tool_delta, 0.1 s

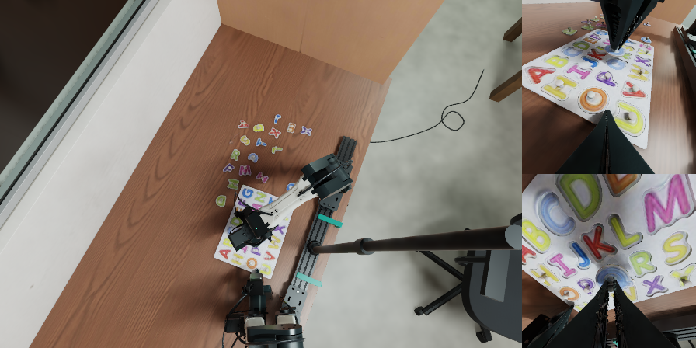R -4 1068 89, -2 100 -2, 75 3 67, 8. L -8 1097 -47, 1 47 88, 99 -13 6, 0. Camera 1115, 0 96 29, 100 0 0

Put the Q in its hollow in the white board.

R491499507497499507492 L479500499500486498500
